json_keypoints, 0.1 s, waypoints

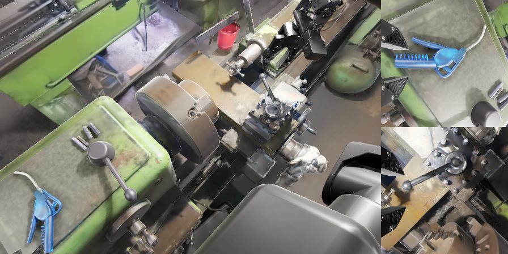R 394 -538 52, 12 15 -98, 57 79 20, 50. L 342 355 82, 44 -22 -87, -42 -91 1, 44. Camera 160 18 662, 33 -26 -91, -62 -79 0
{"right": {"points": [379.4, -556.5, 170.1, 374.2, -566.1, 45.5, 414.5, -510.2, 59.4]}, "left": {"points": [289.5, 381.2, 187.0, 328.5, 326.1, 82.8, 355.5, 384.0, 81.9]}}

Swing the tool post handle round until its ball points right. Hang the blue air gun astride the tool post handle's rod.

{"right": {"points": [382.2, -554.5, 169.7, 377.6, -567.0, 45.5, 415.3, -510.4, 57.7]}, "left": {"points": [289.5, 381.6, 185.5, 327.6, 326.9, 80.8, 354.5, 384.2, 79.9]}}
